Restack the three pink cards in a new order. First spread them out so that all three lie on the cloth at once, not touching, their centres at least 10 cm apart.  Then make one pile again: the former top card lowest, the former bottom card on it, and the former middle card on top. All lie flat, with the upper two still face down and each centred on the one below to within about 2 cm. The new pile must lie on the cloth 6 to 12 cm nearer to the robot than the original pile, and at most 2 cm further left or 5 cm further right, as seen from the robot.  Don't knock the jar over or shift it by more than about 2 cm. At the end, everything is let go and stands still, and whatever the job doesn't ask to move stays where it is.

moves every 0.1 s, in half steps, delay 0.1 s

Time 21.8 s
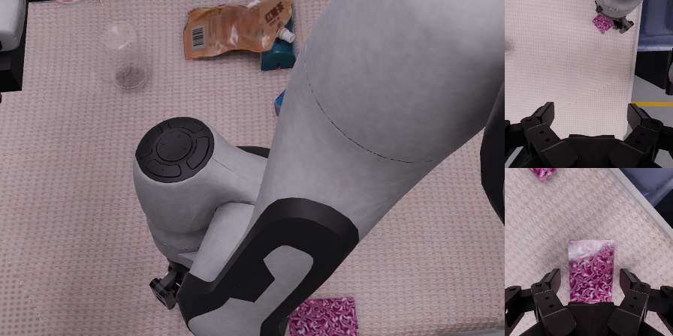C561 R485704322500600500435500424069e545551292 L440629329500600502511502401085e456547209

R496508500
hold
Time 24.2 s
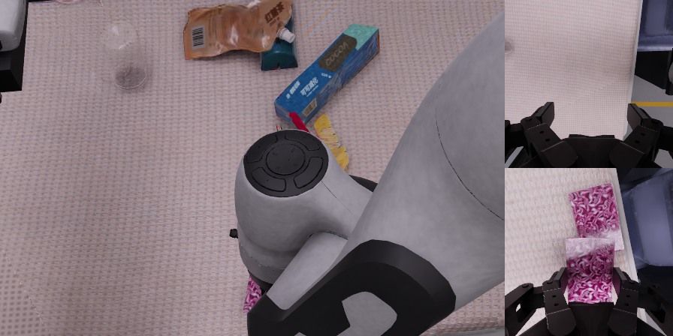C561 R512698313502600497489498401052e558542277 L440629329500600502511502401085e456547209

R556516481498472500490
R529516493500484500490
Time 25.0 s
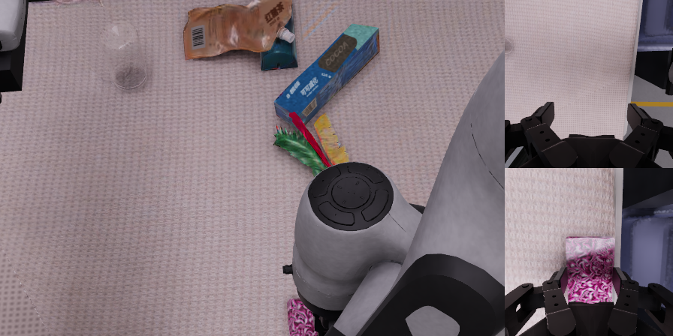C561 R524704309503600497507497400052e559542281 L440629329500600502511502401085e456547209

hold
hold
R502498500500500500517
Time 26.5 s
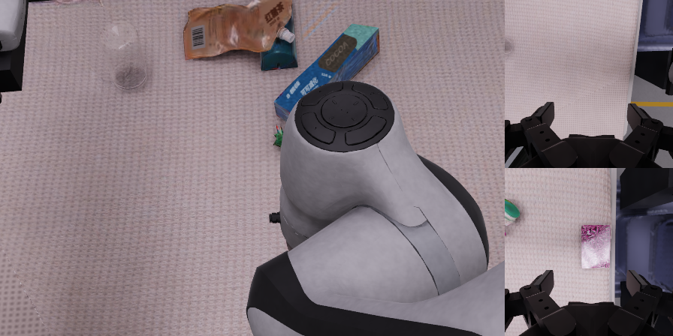C561 R521678312504600497507497400085e573540244 L440629329500600502511502401085e456547209

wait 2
R517494512
R534488523500500502500
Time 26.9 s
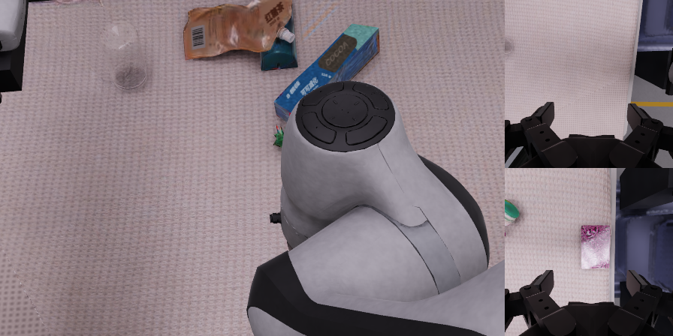C561 R521678313503600497507497400085e573540243 L440629329500600502511502401085e456547209

R566478544
R581472552502500502500
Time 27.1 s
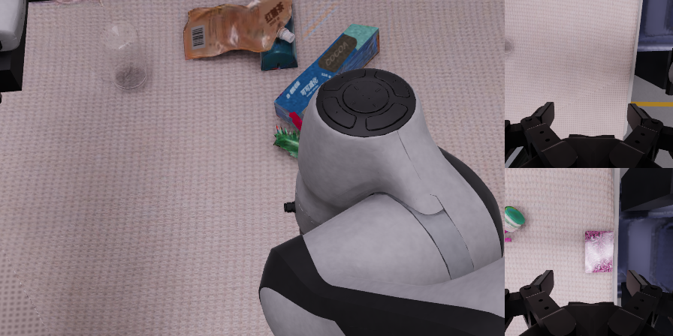C561 R525677316502600497507497400085e574540242 L440629329500600502511502401085e456547209

R589470557
R585470554504498502500
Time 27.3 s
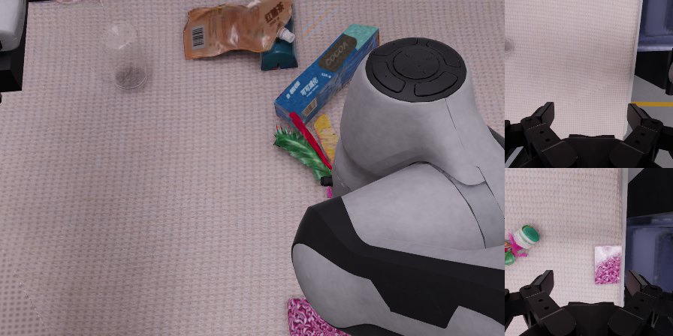C561 R536673323501600498506498400085e576541239 L440629329500600502511502401085e456547209

R578474550
R570476545
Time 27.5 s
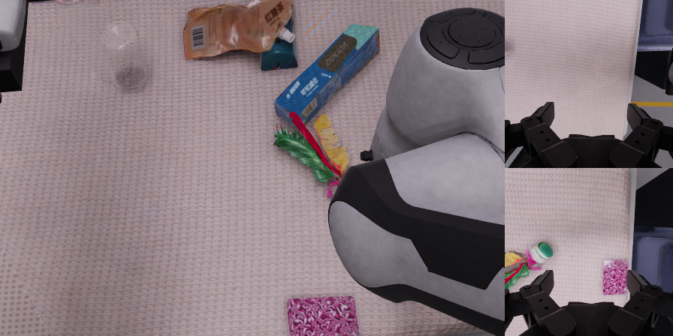C561 R544670328500600500507500400085e577542237 L440629329500600502511502401085e456547209

R551482533e486500497
R538484526e486500499
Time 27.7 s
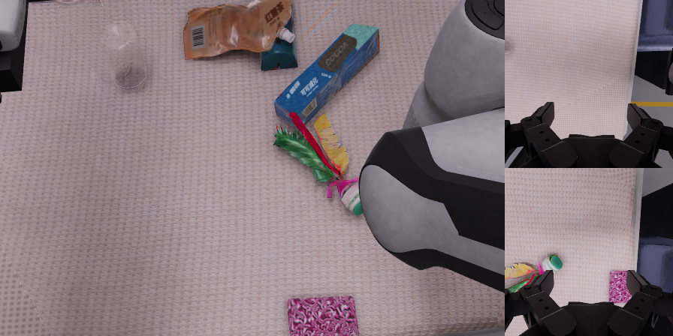C561 R549669331500600500507500400085e577542236 L440629329500600502511502401085e456547209

R517494512
R506498503
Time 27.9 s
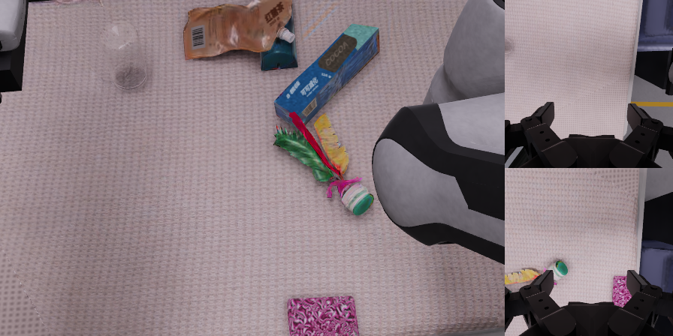C561 R552667334500600500507500400085e575542236 L440629329500600502511502401085e456547209

hold
hold
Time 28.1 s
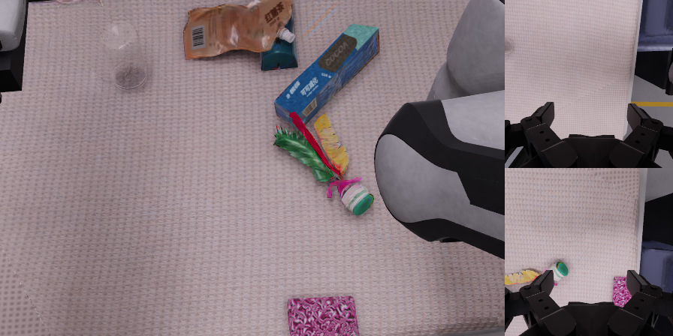C561 R552667334500600499507499400085e575542237 L440629329500600502511502401085e456547209

hold
hold
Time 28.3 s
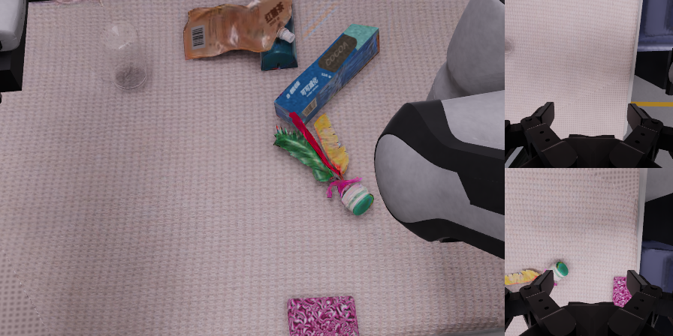C561 R552667334500600499507499400085e575542237 L440629329500600502511502401085e456547209

hold
hold
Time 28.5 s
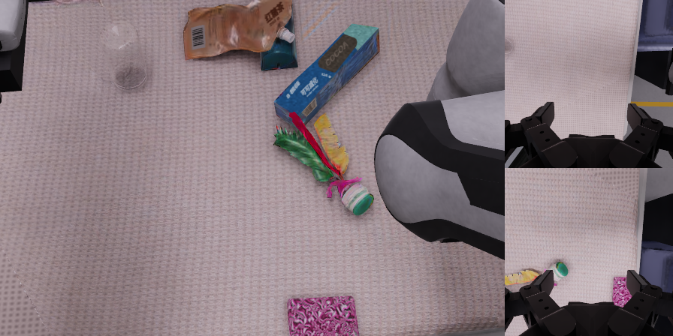C561 R552668333501600499507499400085e575542237 L440629329500600502511502401085e456547209

hold
hold
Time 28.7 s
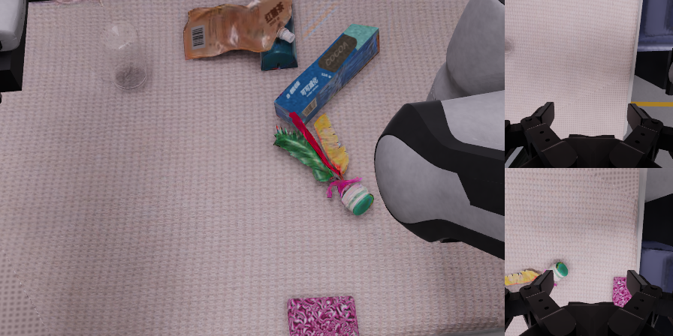C561 R552667333501600499507499400085e575542237 L440629329500600502511502401085e456547209

hold
hold
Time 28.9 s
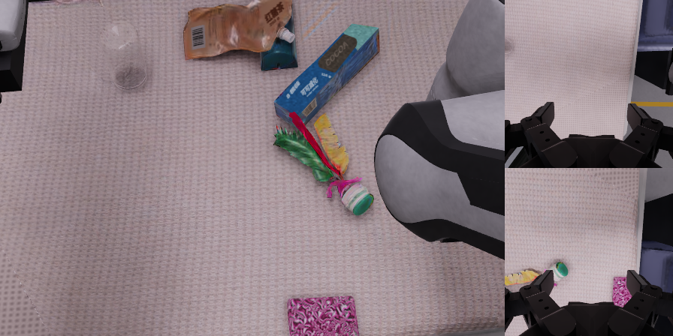C561 R552667334501600499507499400085e575542237 L440629329500600502511502401085e456547209

hold
hold
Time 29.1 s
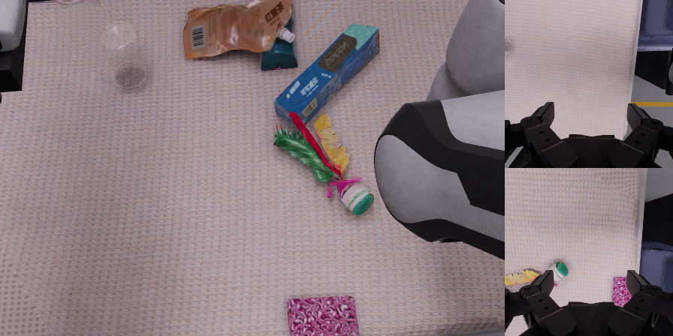C561 R552667334501600499507499400085e575542237 L440629329500600502511502401085e456547209

done
